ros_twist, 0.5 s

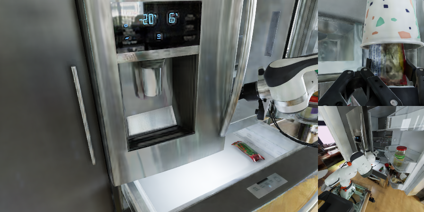R 679 -202 140, 90 18 -39, -21 98 -1, 56. Camera 258 554 501, 66 -62 -43, -69 -72 -3

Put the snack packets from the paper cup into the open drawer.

twist: {linear: {x: 0.002, y: -0.004, z: -0.002}, angular: {x: 0.00, y: 0.00, z: -0.01}}
gripper: {position: 0.017}
